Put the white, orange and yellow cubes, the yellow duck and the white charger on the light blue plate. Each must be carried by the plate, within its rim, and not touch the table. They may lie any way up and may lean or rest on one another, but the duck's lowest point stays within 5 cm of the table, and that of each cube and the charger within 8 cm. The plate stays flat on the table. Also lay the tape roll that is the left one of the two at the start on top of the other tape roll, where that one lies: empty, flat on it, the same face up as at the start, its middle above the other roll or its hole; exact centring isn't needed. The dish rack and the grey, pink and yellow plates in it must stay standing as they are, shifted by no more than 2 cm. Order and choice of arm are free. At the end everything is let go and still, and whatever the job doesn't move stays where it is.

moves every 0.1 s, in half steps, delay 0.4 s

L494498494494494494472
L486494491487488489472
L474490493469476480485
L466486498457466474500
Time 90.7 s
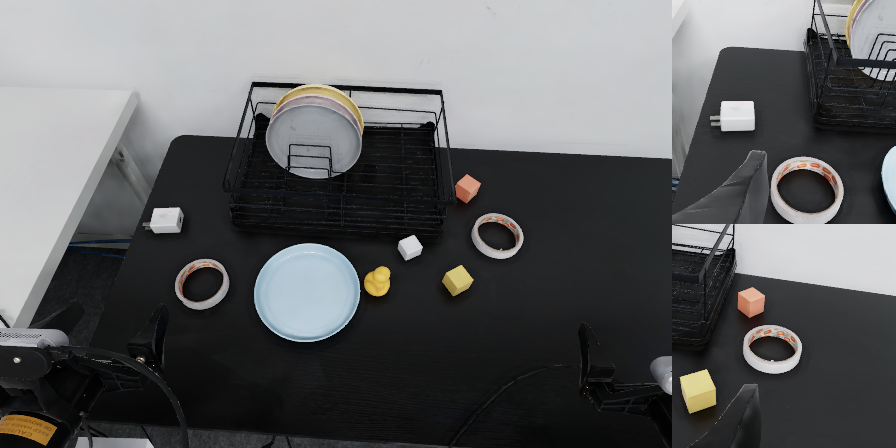C556 R582612294505530595599488498100 L437615301513535593599492489100

L464494532441460473500
L467504564431458473500
L471518594432456471500
L472526612443450473500
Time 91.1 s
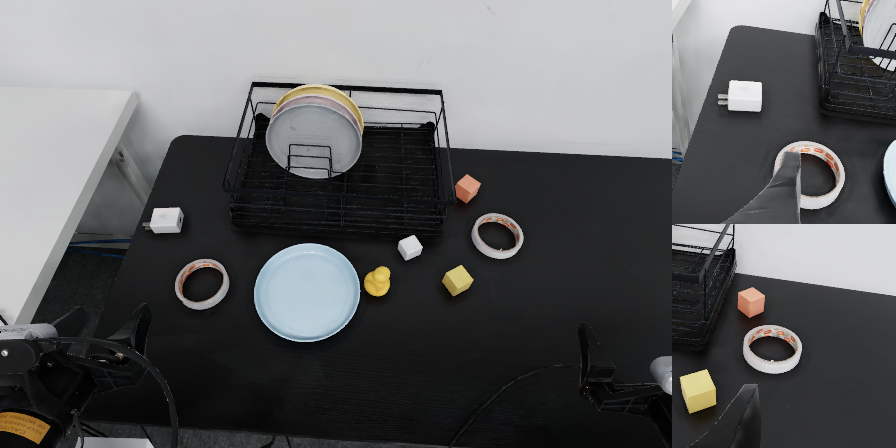C556 R582612294505530595599488498100 L434614300506547588599484501072

L474538617453446474500
L474548617459442476500
L474554615465438478500
L476562611467436480500
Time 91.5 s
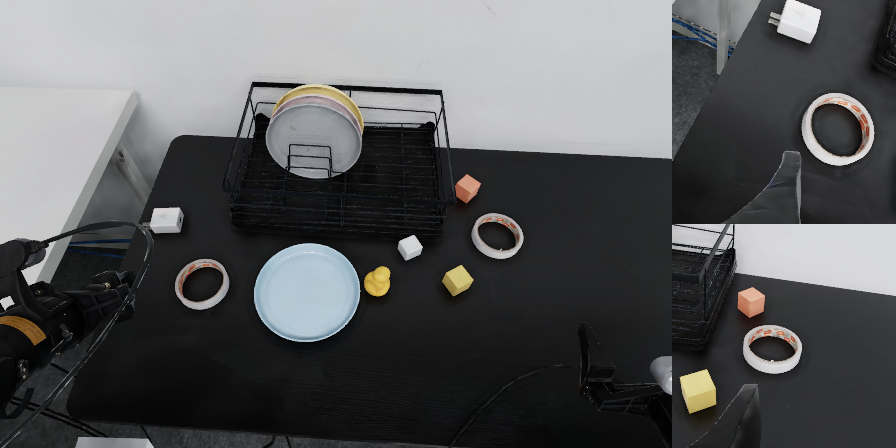C556 R582612294505530595599488498100 L429617311497578562591476534072

L475566607469432484500
L477568605469430488500
L477570603471428489500
L479570601472428491500
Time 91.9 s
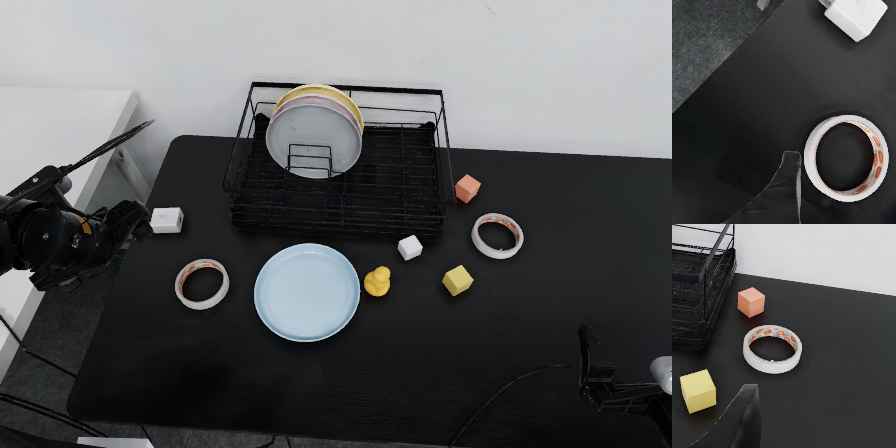C556 R582612294505530595599488498100 L425626331492591540571477566072

L481568591476432493500
L482564581478434495500
L487554563482442497500
L491546553484450497500
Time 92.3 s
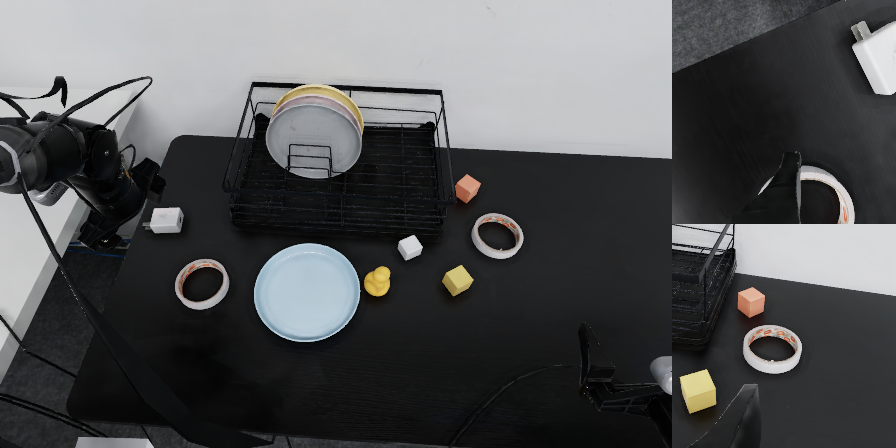C556 R582612294505530595599488498100 L422637350486597521539486591072

L494532534488464497500
L495524520492472496500
L498514506494482498500
L500508500496490498500
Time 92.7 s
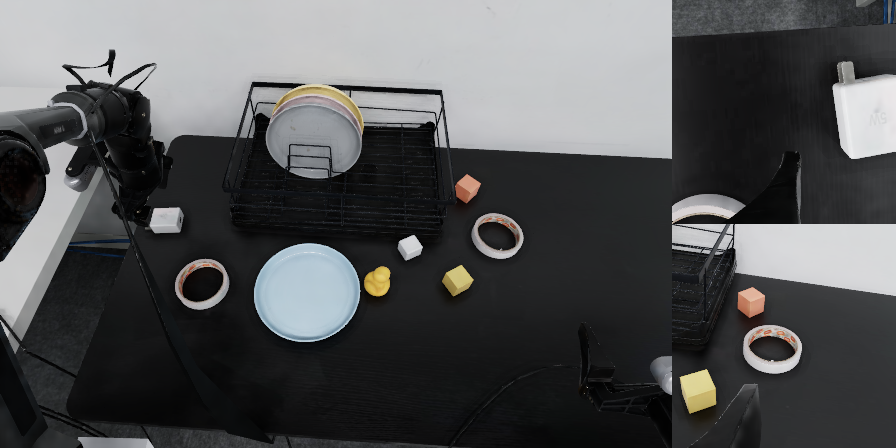C556 R582612294505530595599488498100 L419647364482598507509495599072

L500504496496494498500
L500502496
L500502494
L502502494
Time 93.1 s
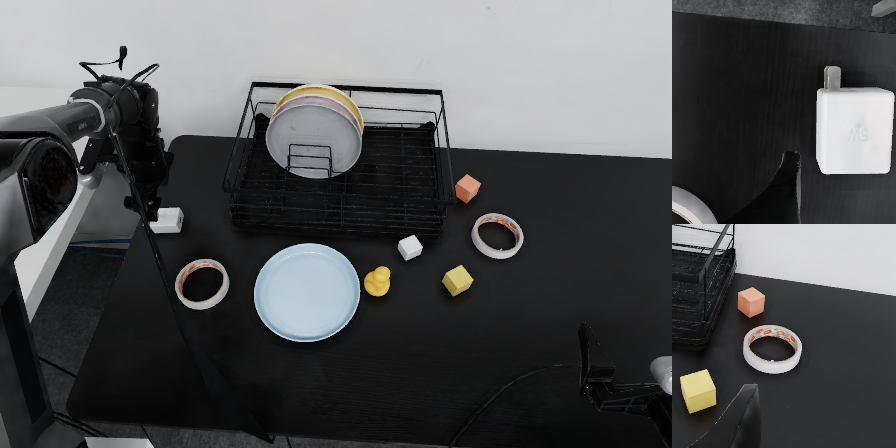C556 R582612294505530595599488498100 L419650367483598503498497600072

L502502496
hold
hold
hold
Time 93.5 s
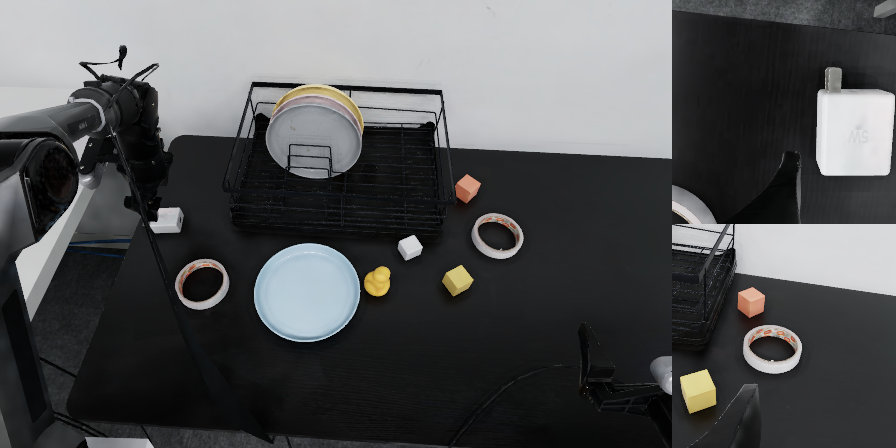C556 R582612294505530595599488498100 L419650367483599502497498600072

hold
L498518502
L498536506
L499558510
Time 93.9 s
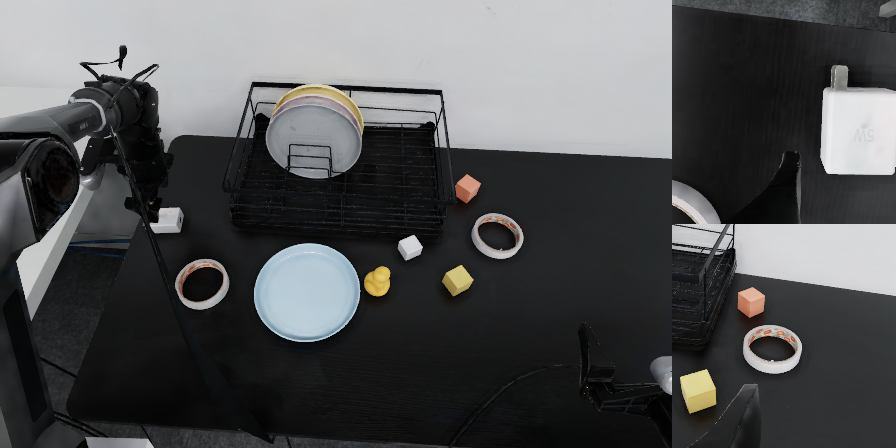C556 R582612294505530595599488498100 L419651367483599501496499600072

L497570512502498500500
L495564512
L493554510
L492538508
L494528508
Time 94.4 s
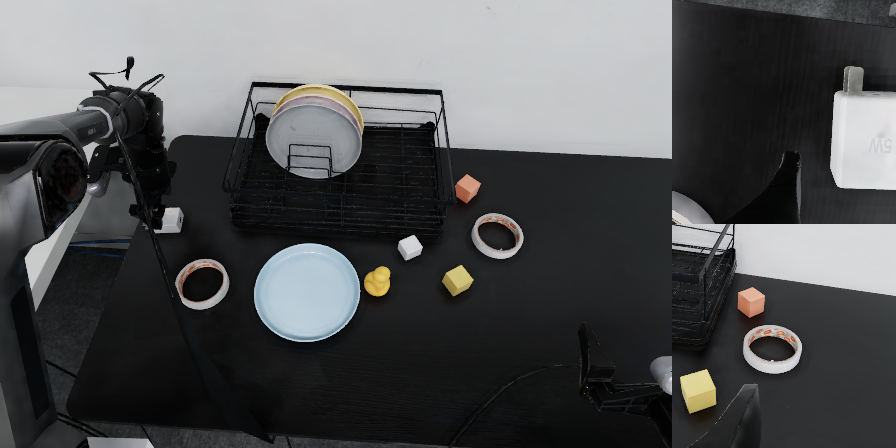C556 R582612294505530595599488498100 L419659366484599498495501600072

L494516506
L496508504
L496502504
L496500504
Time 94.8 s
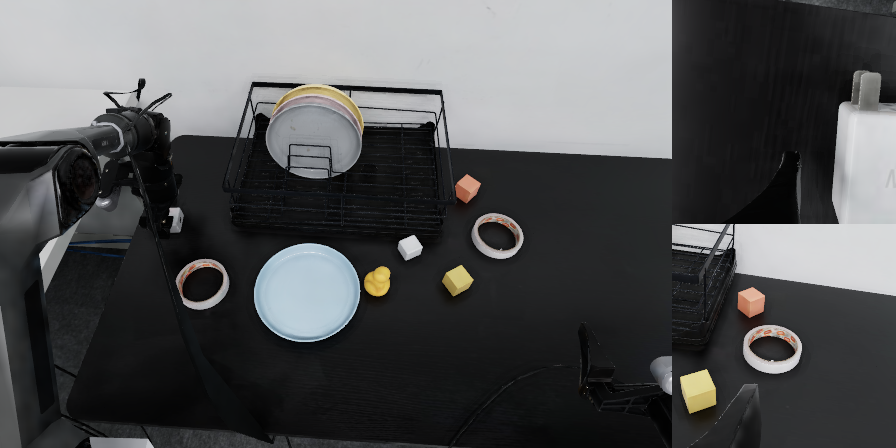C556 R582612294505530595599488498100 L419666367484599499494500600072

L496500504
L496500504
L496500502
hold
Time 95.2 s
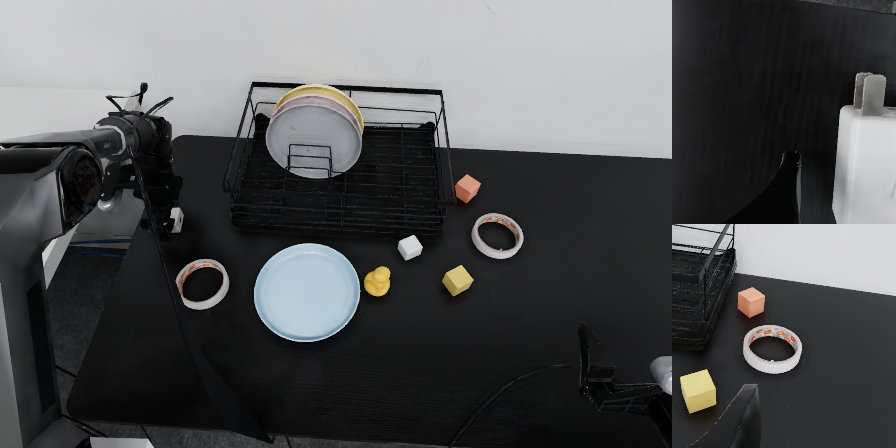C556 R582612294505530595599488498100 L418667367484599500494500600072

hold
hold
hold
hold
hold
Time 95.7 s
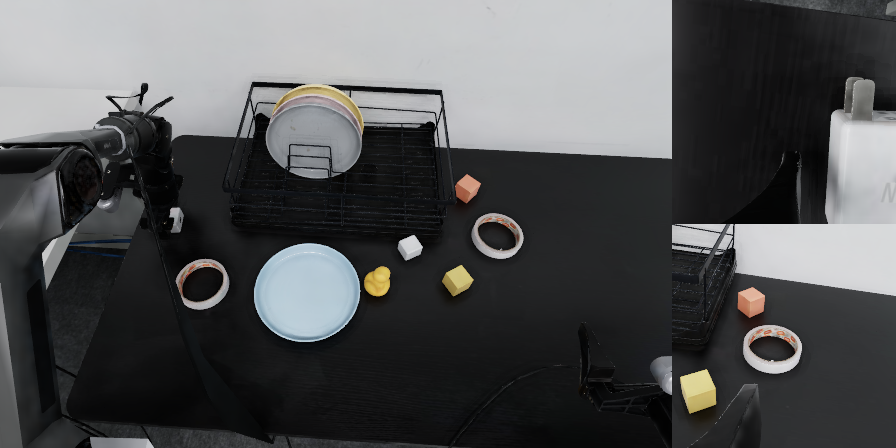C556 R582612294505530595599488498100 L418667368484599501495498600072

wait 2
L500500500500500500460
L500500500500500500460
L500500500500500500460
L500500500500500500460
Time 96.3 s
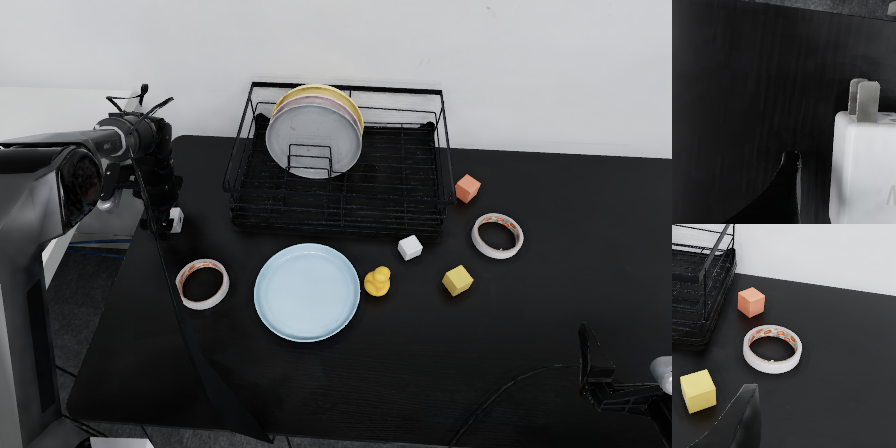C556 R582612294505530595599488498100 L418667367484599500495499600072

L500500500500500500460
L500500500500500500460
L500482500
L500464500
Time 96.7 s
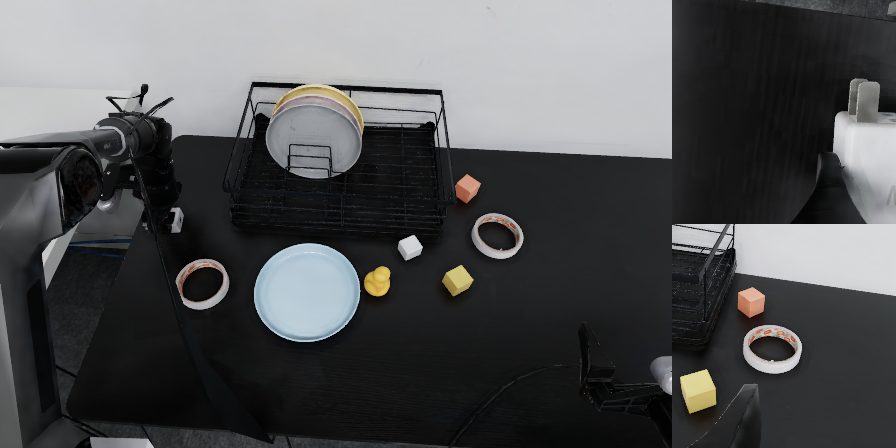C556 R582612294505530595599488498100 L418667367484599500495499600042

L511440489502518500490
L523422479504534500490
L550422459504558500490
L572430450504572498490
L591446441506582498490
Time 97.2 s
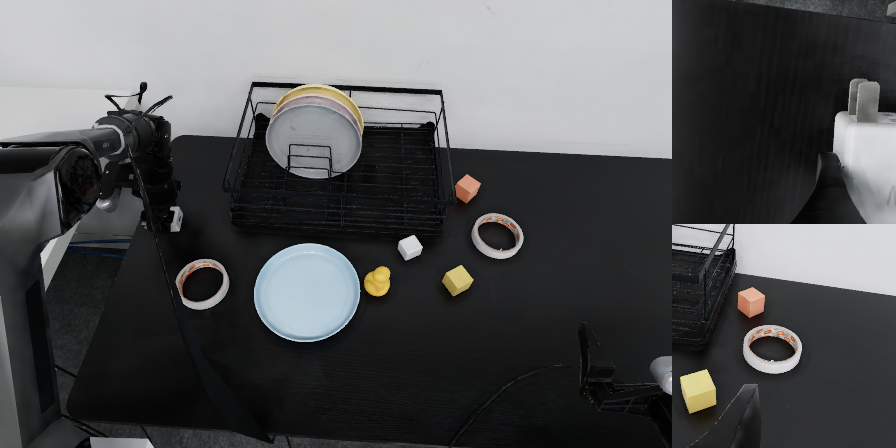C556 R582612294505530595599488498100 L418664367483599501496498600042

L599456437506584498490
L607470436506582498490
L611480440504582498490
L617490446504582500490
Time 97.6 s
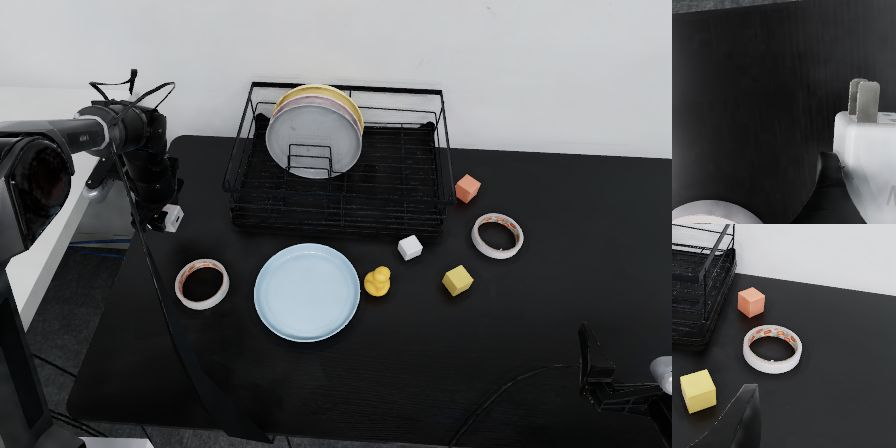C556 R582612294505530595599488498100 L426652358486599506529498596042

L620496448504582500490
L622504452504580500490
L620508454502580500490
L612512458502576500490
